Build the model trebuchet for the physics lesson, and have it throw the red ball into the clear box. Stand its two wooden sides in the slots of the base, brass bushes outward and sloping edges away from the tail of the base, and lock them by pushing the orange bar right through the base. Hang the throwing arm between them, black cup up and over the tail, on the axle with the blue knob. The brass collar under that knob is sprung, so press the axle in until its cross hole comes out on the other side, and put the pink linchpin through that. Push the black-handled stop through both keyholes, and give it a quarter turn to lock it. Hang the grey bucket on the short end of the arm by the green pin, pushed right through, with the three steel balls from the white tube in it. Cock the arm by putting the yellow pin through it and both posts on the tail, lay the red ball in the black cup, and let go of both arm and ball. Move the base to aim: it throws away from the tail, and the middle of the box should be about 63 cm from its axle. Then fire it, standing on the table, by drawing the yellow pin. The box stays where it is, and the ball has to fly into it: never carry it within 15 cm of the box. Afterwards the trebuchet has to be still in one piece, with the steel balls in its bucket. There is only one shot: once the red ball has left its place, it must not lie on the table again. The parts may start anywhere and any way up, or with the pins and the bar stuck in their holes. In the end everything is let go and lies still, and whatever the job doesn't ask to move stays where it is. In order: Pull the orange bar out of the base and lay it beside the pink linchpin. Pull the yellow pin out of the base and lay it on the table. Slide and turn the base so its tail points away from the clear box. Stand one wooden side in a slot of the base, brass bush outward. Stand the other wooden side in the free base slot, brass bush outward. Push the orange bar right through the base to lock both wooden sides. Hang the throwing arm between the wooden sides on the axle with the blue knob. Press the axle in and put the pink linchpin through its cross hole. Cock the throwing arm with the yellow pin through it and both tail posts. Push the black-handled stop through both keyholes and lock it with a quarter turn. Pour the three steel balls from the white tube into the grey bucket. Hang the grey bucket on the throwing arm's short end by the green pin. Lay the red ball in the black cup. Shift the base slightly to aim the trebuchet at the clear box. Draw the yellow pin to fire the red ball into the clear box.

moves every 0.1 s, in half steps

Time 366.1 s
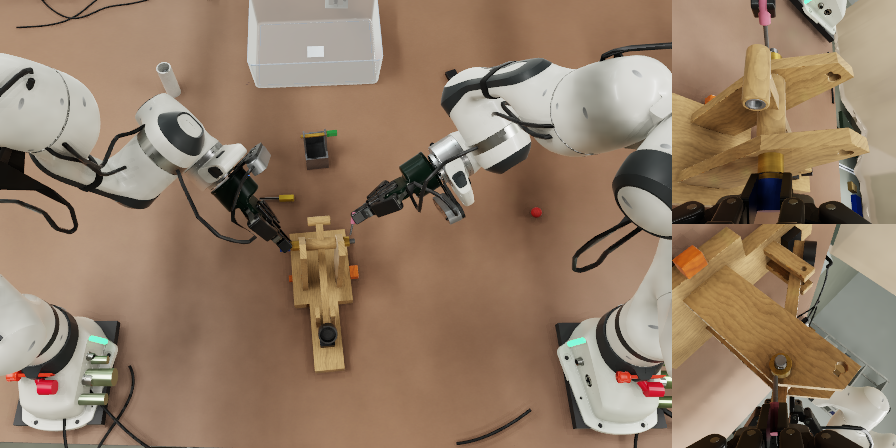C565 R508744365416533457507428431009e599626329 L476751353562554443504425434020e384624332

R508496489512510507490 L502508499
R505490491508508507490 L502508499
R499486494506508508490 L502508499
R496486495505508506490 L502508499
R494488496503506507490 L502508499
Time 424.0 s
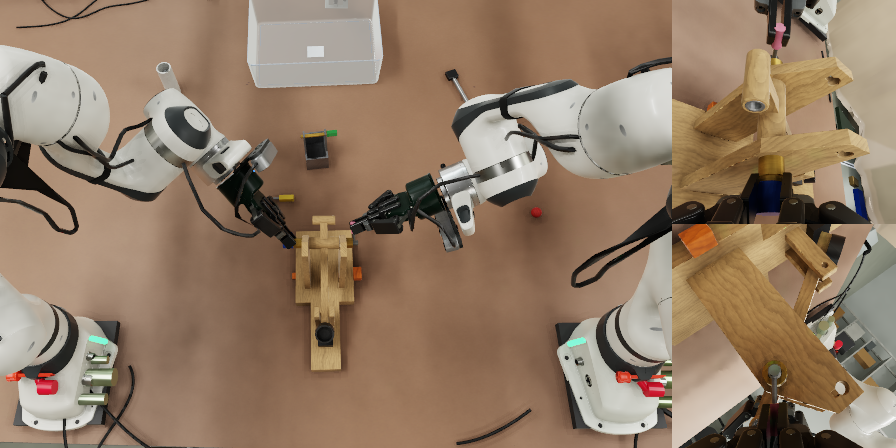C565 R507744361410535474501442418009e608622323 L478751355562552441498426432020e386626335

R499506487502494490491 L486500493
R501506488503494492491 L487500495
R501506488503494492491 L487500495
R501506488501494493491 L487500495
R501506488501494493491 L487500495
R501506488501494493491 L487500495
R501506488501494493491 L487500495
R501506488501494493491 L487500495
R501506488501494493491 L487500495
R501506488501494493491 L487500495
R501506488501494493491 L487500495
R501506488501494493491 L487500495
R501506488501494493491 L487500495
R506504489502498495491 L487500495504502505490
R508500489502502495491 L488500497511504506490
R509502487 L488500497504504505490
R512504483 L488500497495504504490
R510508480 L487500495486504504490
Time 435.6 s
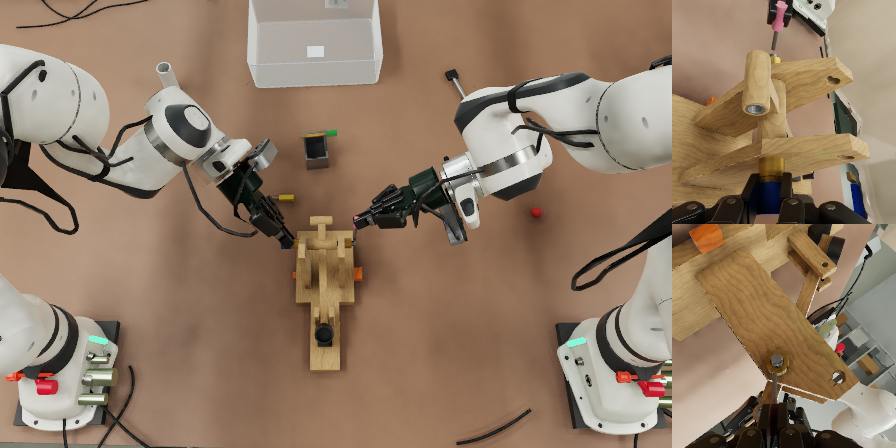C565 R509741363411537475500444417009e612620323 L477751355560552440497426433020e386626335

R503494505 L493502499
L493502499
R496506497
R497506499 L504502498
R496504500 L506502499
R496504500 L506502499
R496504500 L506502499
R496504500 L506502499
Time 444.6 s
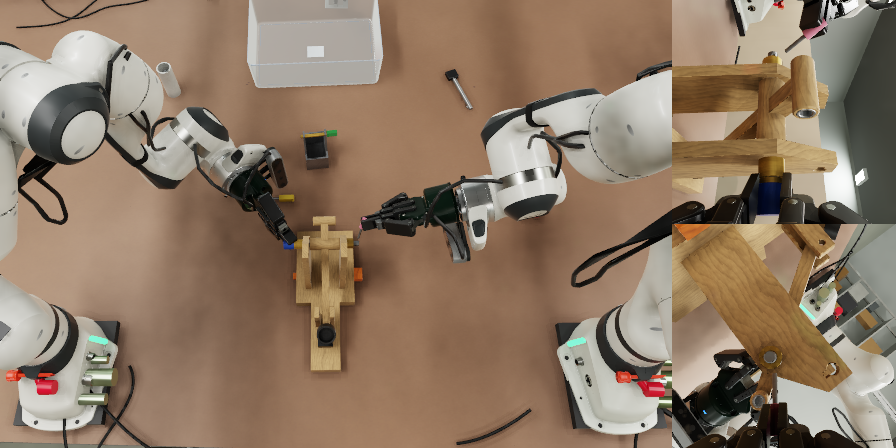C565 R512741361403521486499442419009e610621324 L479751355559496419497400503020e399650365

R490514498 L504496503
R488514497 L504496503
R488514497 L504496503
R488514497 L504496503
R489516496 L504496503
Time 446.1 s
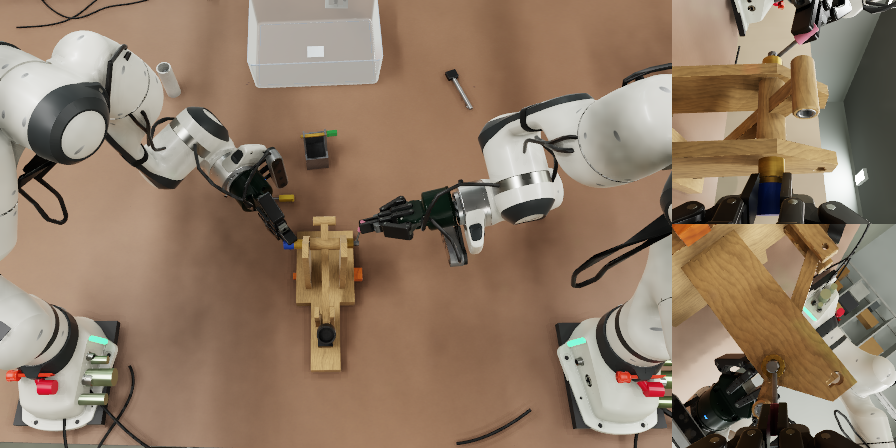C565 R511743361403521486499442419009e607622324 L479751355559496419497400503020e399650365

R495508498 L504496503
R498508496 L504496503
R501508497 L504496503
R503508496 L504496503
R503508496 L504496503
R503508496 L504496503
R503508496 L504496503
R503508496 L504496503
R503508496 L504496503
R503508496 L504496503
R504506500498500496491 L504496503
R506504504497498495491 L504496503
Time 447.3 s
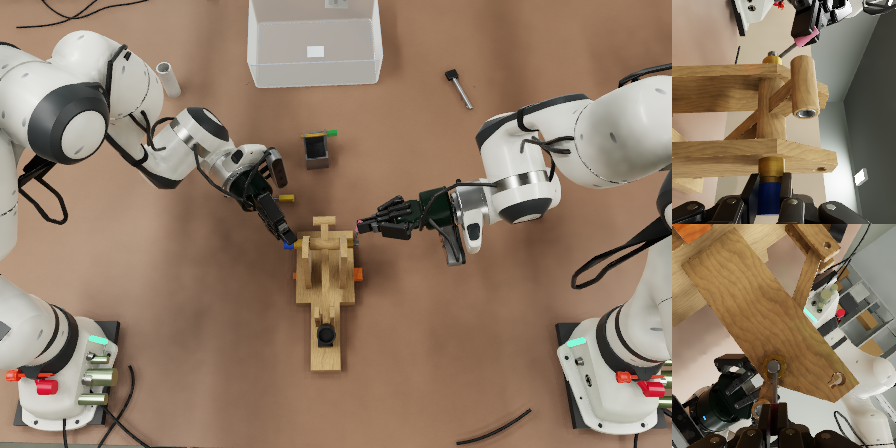C565 R510743361403521486499442418009e606622324 L479751355559496419497400503020e399650365

R507502506497498495491 L504496503
R508500507499498494491 L504496503
R508498507499498494491 L504496503
R507498506 L504496503
R504496503 L504496503
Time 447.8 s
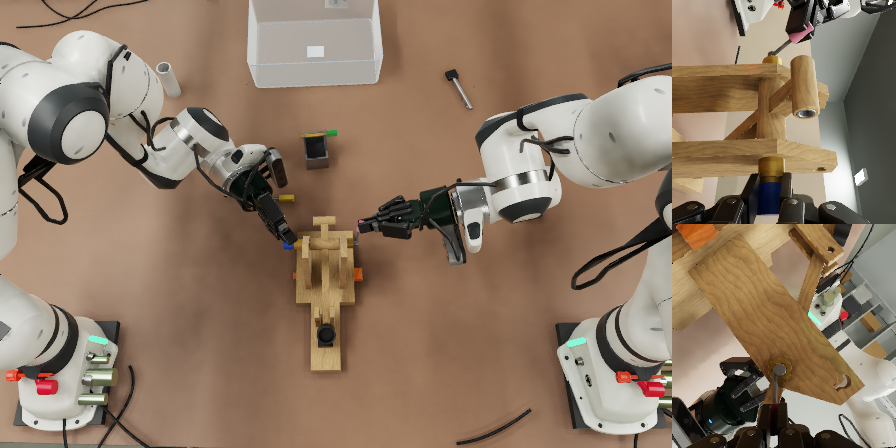C565 R510744361404523486498442419009e606622324 L479751355559496419497400503020e399650365

R499490503 L504496503
R500492500 L504496503
R500494500 L504496503
R499496498 L504496503
R499498498 L504496503
R501498497 L504496503
R500500496 L504496503
R500500496 L504496503
R500500496 L504496503
R500500496 L504496503
R500500496 L504496503
R500500496 L504496503
R500500496 L504496503
R500500496 L504496503
R500500496 L504496503
R500500496 L504496503
R500500496 L504496503
R500500496 L504496503
R500500496 L504496503
R500500496 L504496503
R503496496 L504496503
R505490497502498499491 L504496503
R505488497 L504496503
R506486499 L504496503
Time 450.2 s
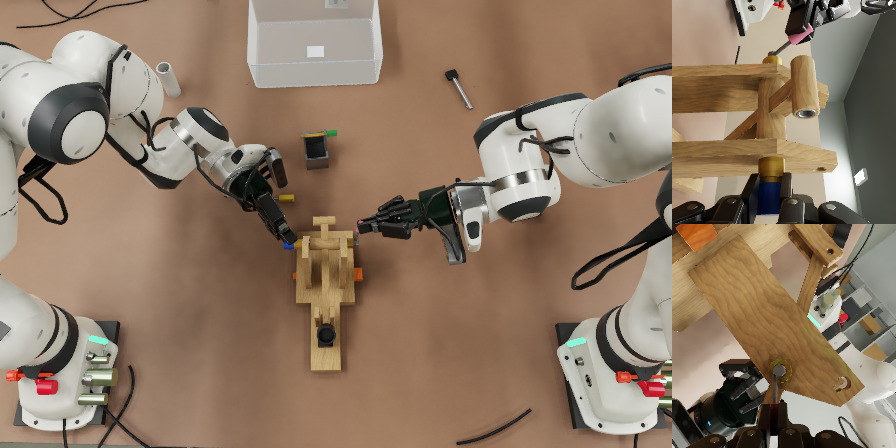C565 R510744361404524485498442419009e606622324 L479751355559496419497400503020e399650365

R507486501 L504496503
R507486501 L504496503
R504486500 L504496503
R503488501 L504496503
R504490498 L504496503
R503492496 L504496503
R502494495 L504496503
R502496495 L504496503
R504496494 L504496503
R503498492 L504496503
R503498492 L504496503
R503498492 L504496503
R503498492 L504496503
R503498492 L504496503
R503498492 L504496503
R504498494 L504496503
R504498494 L504496503
R504498494 L504496503
R504498494 L504496503
R504498494 L504496503
R504498494 L504496503
R504498494 L504496503
R504498494 L504496503
R504494494 L504496503
R505488496 L504496503
R507486497 L504496503
R508484498 L504496503
R508484498 L504496503
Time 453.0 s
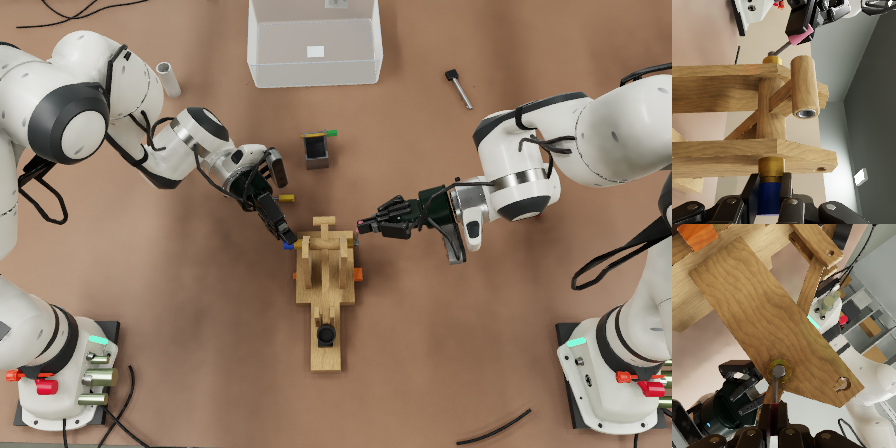C565 R510744361404525485498442418009e606622324 L479751355559496419497400503020e399650365

R506484499 L504496503
R505484497 L504496503
R503486496 L504496503
R503488496 L504496503
R502490495 L504496503
R501492493 L504496503
R503494492 L504496503
R502494490 L504496503
R502496490 L504496503
R502496490 L504496503
R502496490 L504496503
R502496490 L504496503
R502496490 L504496503
R502496490 L504496503
R502496490 L504496503
R502496490 L504496503
R502496490 L504496503
R502496490 L504496503
R502496490 L504496503
R502496490 L504496503
R502496490 L504496503
R502496490 L504496503
R505490491 L504496503
R506486493500498500491 L504496503
R506484493 L504496503
R506482495 L504496503
R506482495 L504496503
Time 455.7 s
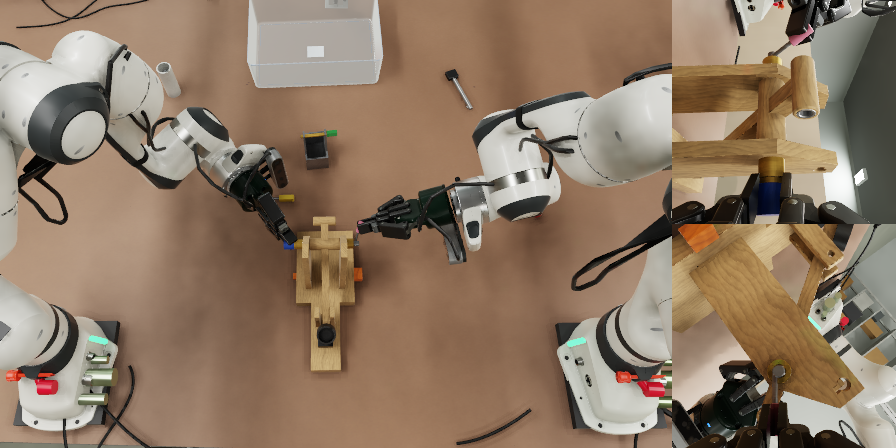C565 R510744361405526485498443418009e607622323 L479751355559496419497400503020e399650365

R507482497 L504496503
R505482496 L502496504
R503484496 L502496504
R502486495 L502496504
R501488493 L502496504
R503490492 L502496504
R502492490 L502496504
R502492490 L502496504
R503494488 L502496504
R503494488 L502496504
R503494488 L502496504
R503494488 L502496504
R503494488 L502496504
R503494488 L502496504
R503494488 L502496504
R503494488 L502496504
R503494488 L502496504
R503494488 L502496504
R503494488 L502496504
R503494488 L502496504
R503494488 L502496504
R503494488 L502496504
R505494487 L504496503
R508492483 L503496501
R510492484 L503496501509498500490
R512492483 L503498501520498500490
R515492484 L501498502529498500490
R515492484 L501498502536498501490
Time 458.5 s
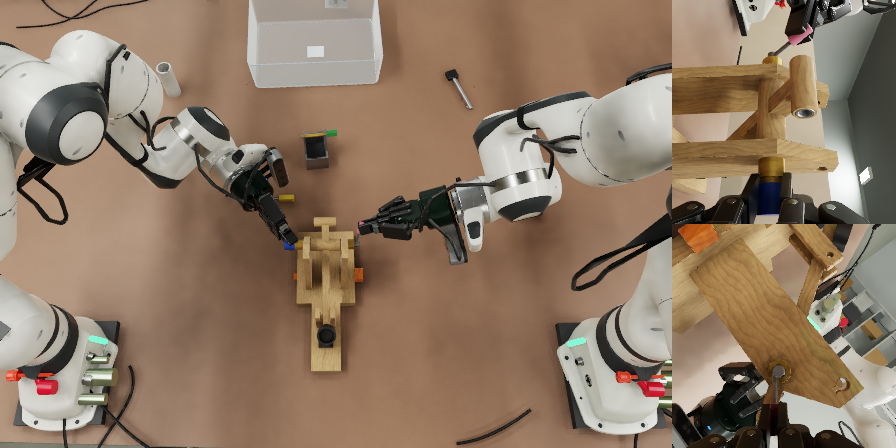C565 R511744361405526485498443418009e608622323 L479751354558499419497400499020e399649364

R513494485497496499491 L499498503522498501490
R511494486498494496491 L499496503504498500490
R509494487499492494491 L497498504488498499490
R507494488498490492491 L497498504478498499490
R504494489498486486491 L496496506462498500490
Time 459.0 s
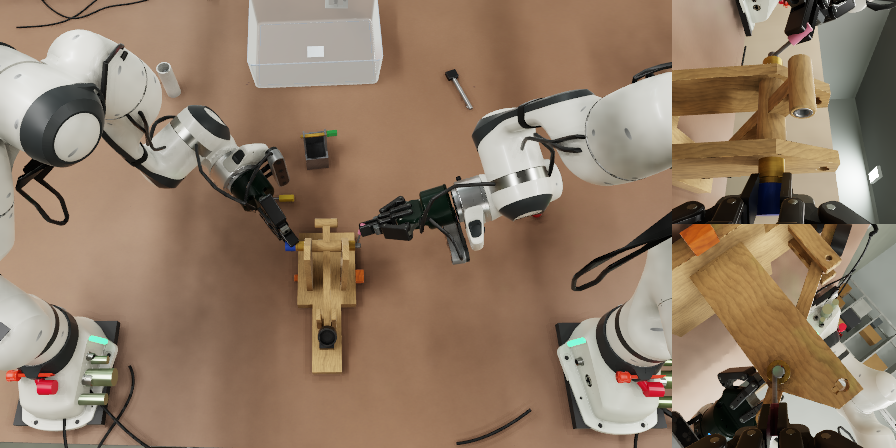C565 R511744360406528482498442418009e610621323 L480751354558499419498400499020e399648364

R502494490498484481491 L497496508451498499490
R498494492500482476491 L496496511464498499490
R496494491500480476491 L496496511479498499490
R494496492500482476491 L497496512504498500490
R493498490499482478491 L497496512522498501490
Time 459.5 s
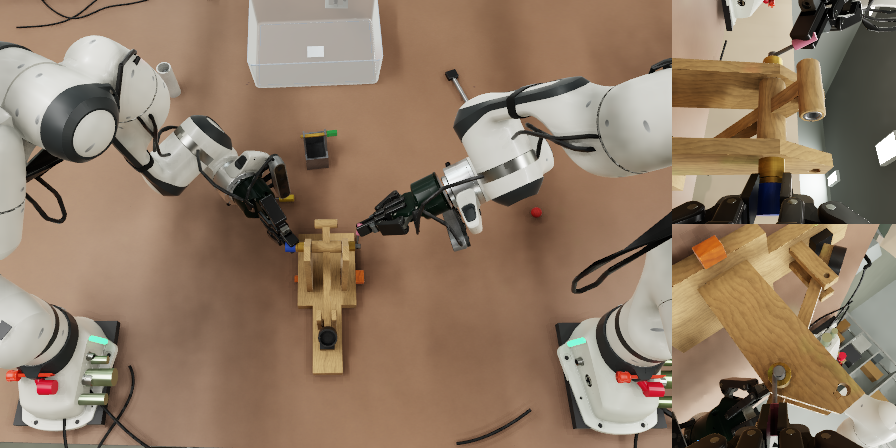C565 R510744360412540474499443418009e613620323 L480751353559486420498401515020e400655368

R493498490499486483491 L497498512531498501490
R492500488498488486491 L497498512538498500490
R494502487498492490491 L497496512524496500490
R494502487497494495491 L497496512509496500490
R496502486 L497496512
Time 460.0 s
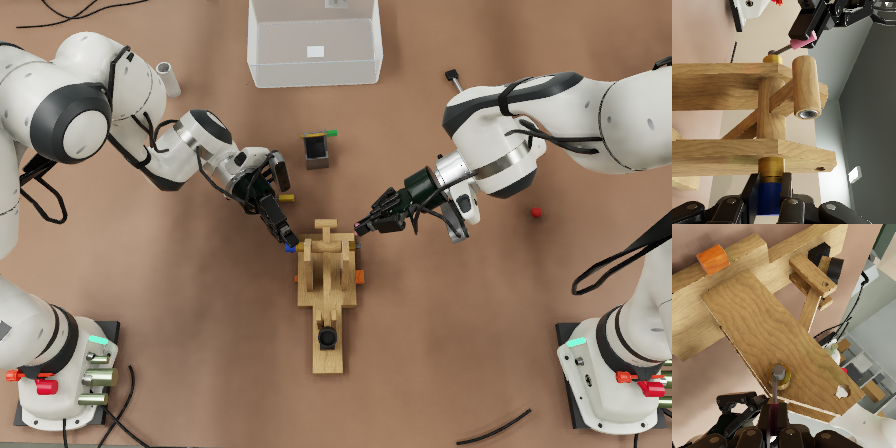C565 R509744360417547469499443418009e613620323 L480751353558494419498400506020e399651366

R496502486 L497496512
R496502486 L497496512
R496502486 L497496512
R496502486 L497496512
R496502486 L497496512
R496502486 L497496512
R496502486 L497496512
R496502486 L497496512
R496502486 L497496512
R496502486 L497496512
R496502486 L497496512
R496502486 L497496512
R497500488 L497496512
R496498491 L497496512
R496492495 L497496512
R496484500 L497496512
R500480504 L497496512
R504476509495498498491 L497496512
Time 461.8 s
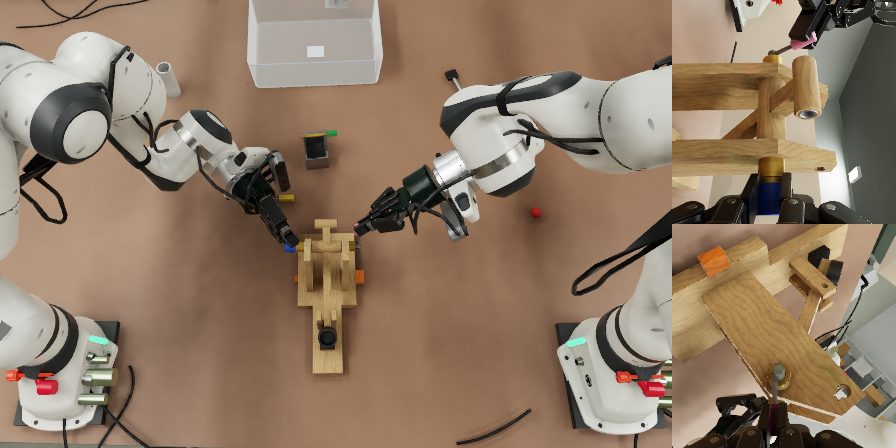C565 R509744360419548468499443418009e613620323 L480751353558494419498400506020e399651366

R508476512 L497496512
R511476515494498501491 L497496512
R510476513495500503491 L496496511
R509476514495500504491 L496496511
R509476514496502506491 L495496509
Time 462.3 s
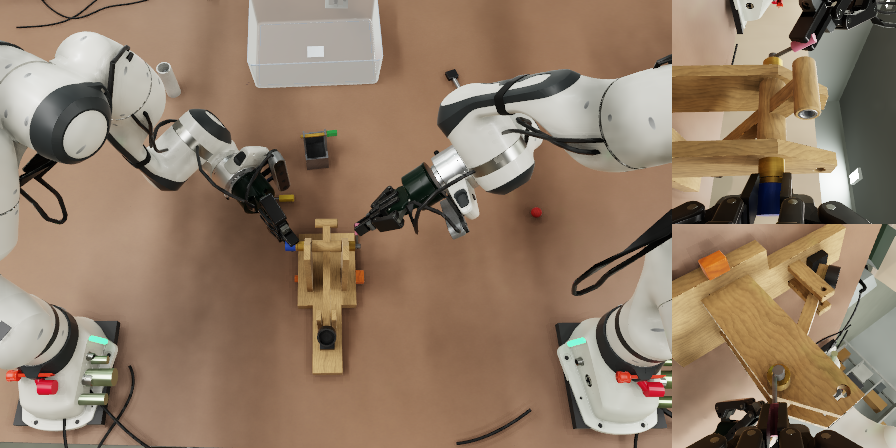C565 R509744360420550466498442418009e613620323 L480751354558494419498400505020e399651366

R509476514496502506491 L496496506
R509476514496502506491 L497496504
R508476512496502506491 L497496504
R507478510496502506491 L496496502
R503482507498500505491 L498496501
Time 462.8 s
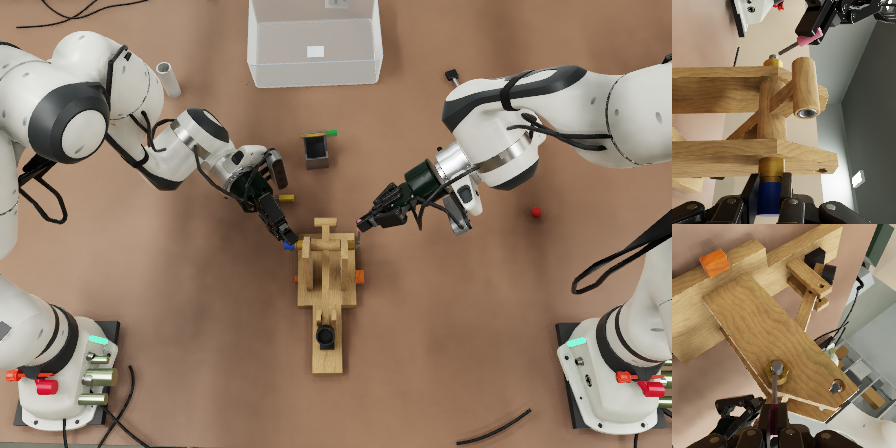C565 R511742361419548466499441419009e615620323 L479751355559495420498400504020e399650366

R500488504 L500496500
R496494502 L502496499
R496500500 L502496499
R497504499 L502496499
R497504499 L502496499
R497504499 L502496499
R497504499 L502496499
R497504499 L502496499
R497504499 L502496499
R497504499 L502496499
R497504499 L502496499
R498504501 L502496499
R498504501 L502496499
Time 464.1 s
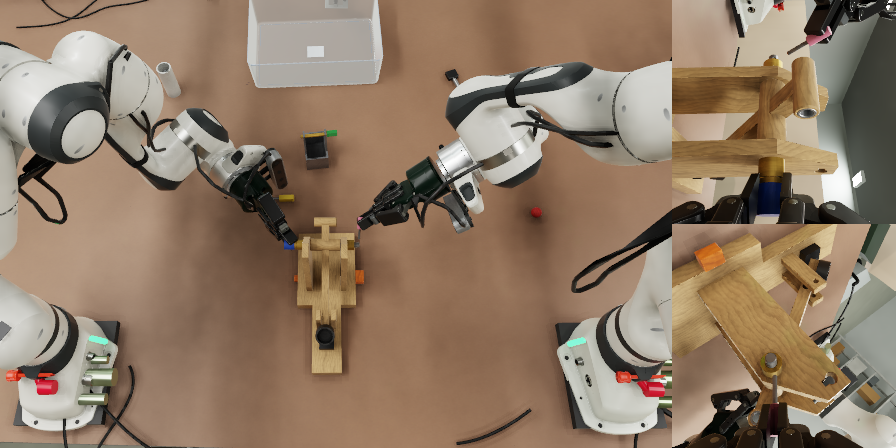C565 R511740361419547465500441419009e616619323 L479751355559495420498400504020e399650365

R499504503 L502496499
R499504503 L502496499
R499504503 L501496497513500500490
R497504504 L501498493528500498490
R497502504 L498498492541500498490
R497500504 L496500491550502499490
R497500504 L495500489555502500490
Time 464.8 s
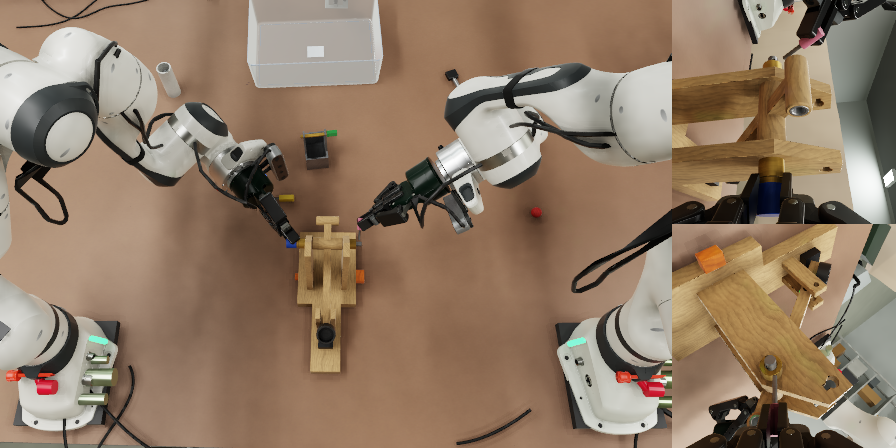C565 R511741361419547465500441419009e615619323 L480751355560508420497401488020e397644360

L492500488557502500490
L491502486557502500490
L490504487557502500490
L488504488557504500490
L488504488557504500490
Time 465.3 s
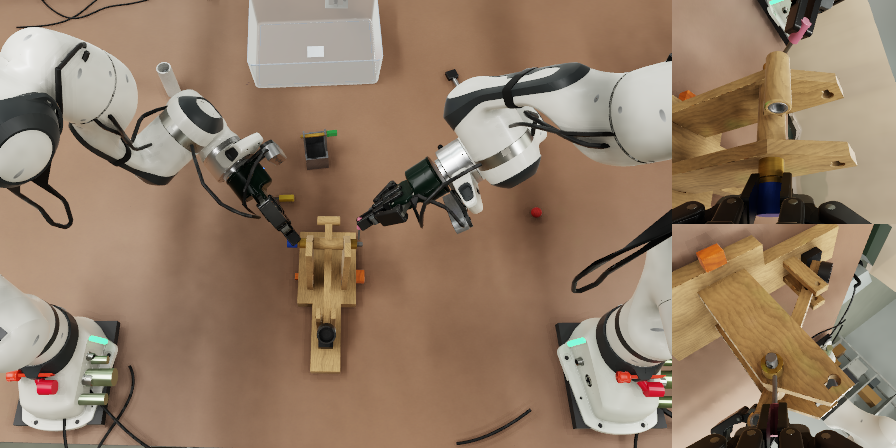C565 R511741361419547465500441419009e615619323 L480750356560533427498409458020e393634348

L488506488557504500490
L490506489557502500490
L490504489555502500490
L490504489555500500490
L491506491555500500490
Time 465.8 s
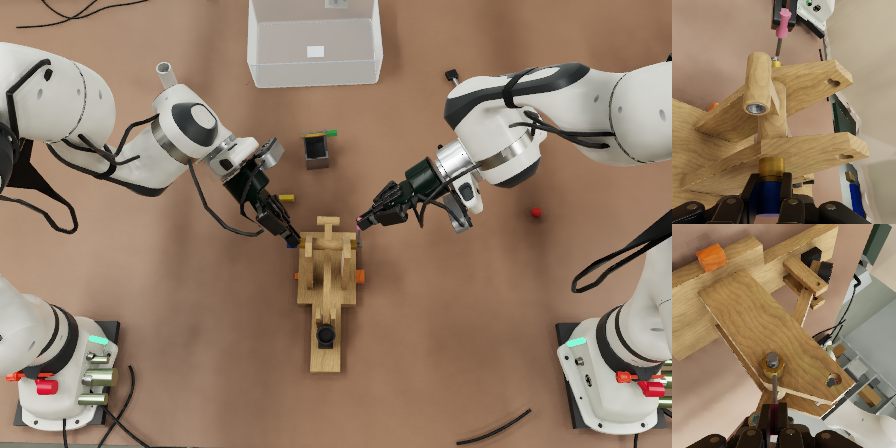C565 R511741361419547465500441419009e615619323 L480751355560554441497428431020e387626335

L489506492555500500490
L489506492556502502490
L490506494558502501490
L493504494542502500490
L493504494529502500490
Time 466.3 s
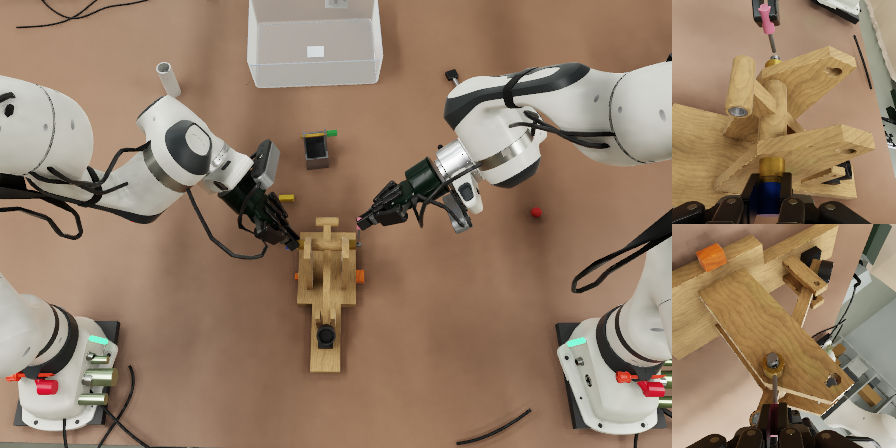C565 R510741361419547465500441419009e615619323 L480751355560569459498449414020e381622324

L494504496518504500490
L495504498511504499490
L497504499511504499490
L497504499511504499490
L496504497509504500490
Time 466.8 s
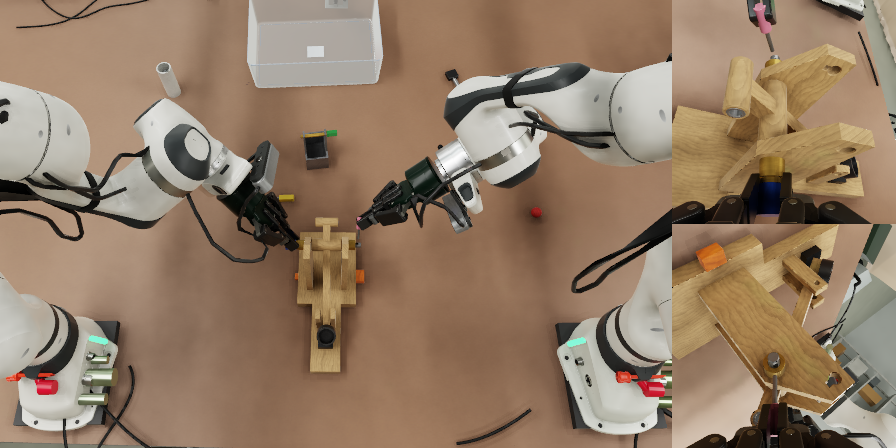C565 R510741361419547466500441419009e615619323 L480751355560570461498454411020e380621323

L495504498
L495504498
L496504497
L497504499
L499504498
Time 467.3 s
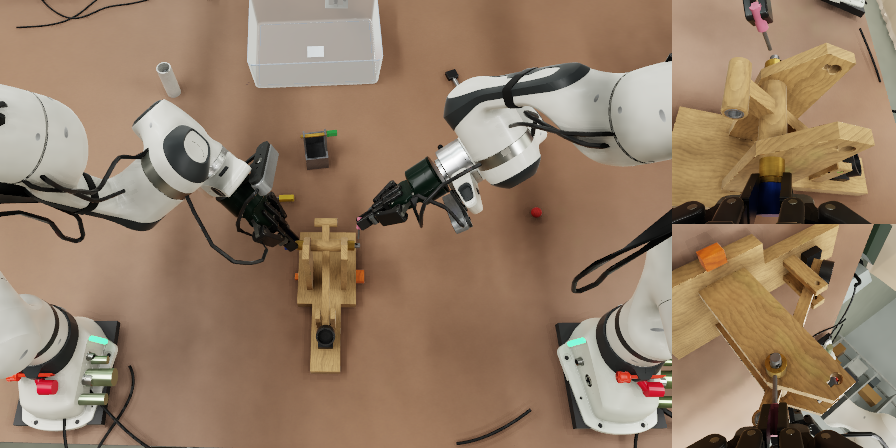C565 R510741361419547466500441419009e615619323 L479751355560571462497455411020e380621322

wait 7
R506500499498510510491
R513500499499518521491
R520502495498524528491
R526500490496524533491
R520496491497516526491
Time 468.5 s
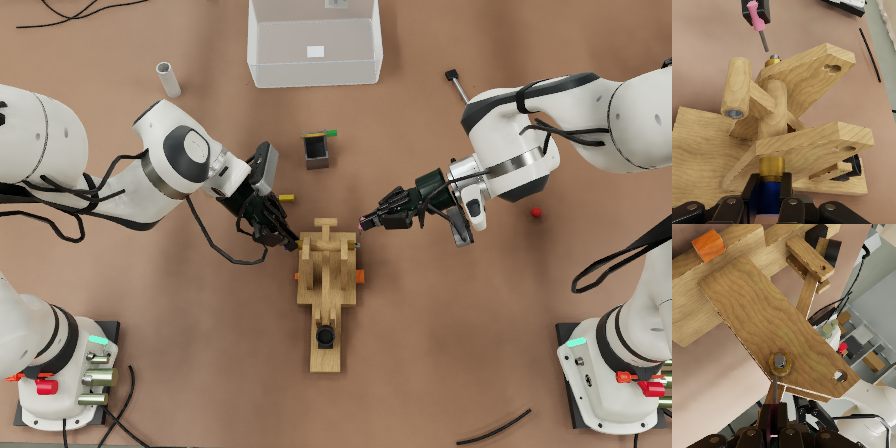C565 R512742362410537476497441420009e615620323 L479751355560571462497455411020e380621322

R514494496497508517491
R505492496498504510491
R498492496499500507491
R497494495498500505491
R496496491498498505491
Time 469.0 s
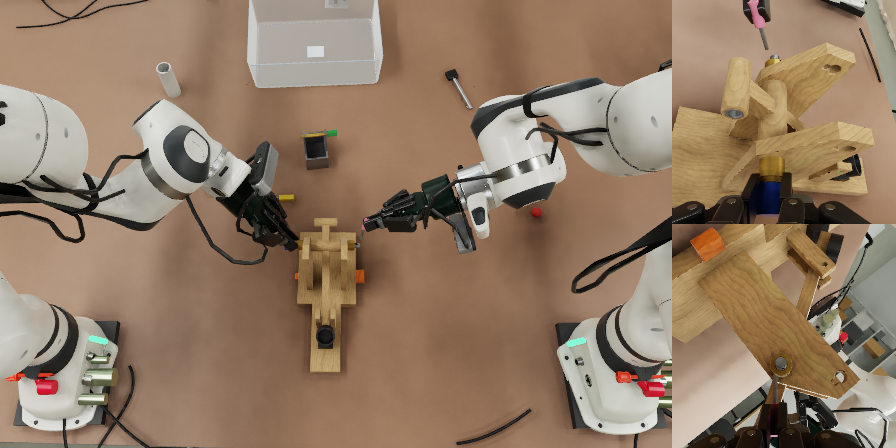C565 R513742362408534479496441420009e615620324 L479751355560571462497455411020e380621322

R494498492
R493498490
R491498491
R490498489
R490498489
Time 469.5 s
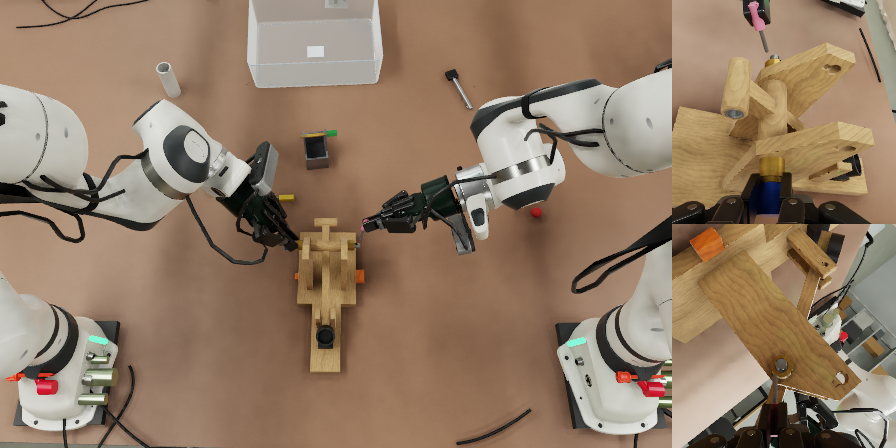C565 R513743361408533479496441420009e614620323 L479751355560571462497455411020e380621322

R490498489
R492500488
R492500488
R494500487
R495500489
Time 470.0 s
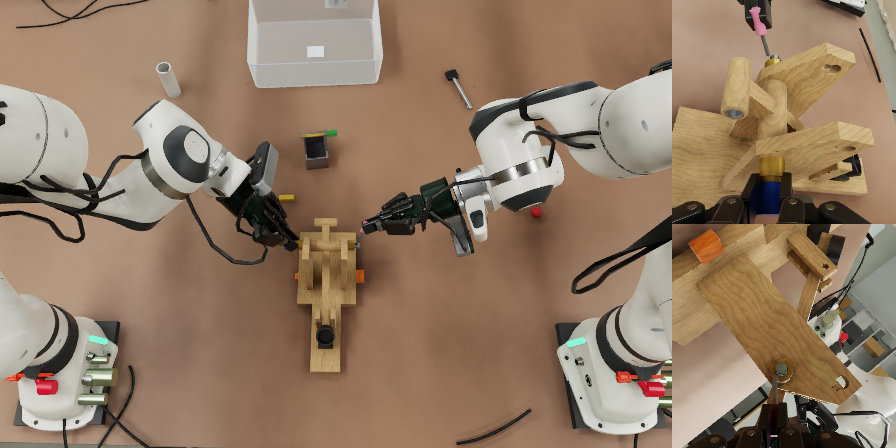C565 R513744361408533479497441419009e613620323 L479751355559571462497455411020e380621322

R495498489
R495496489
R495496489
R495494489
R497496493
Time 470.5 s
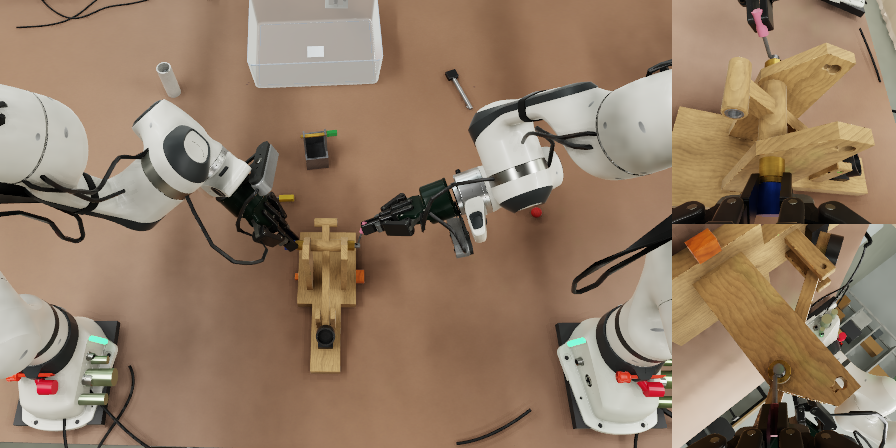C565 R512744360408532479497440420009e612620323 L479751355559571462497455411020e380621322

R498498492
R499500494
R501502497
R504504498
R504504503
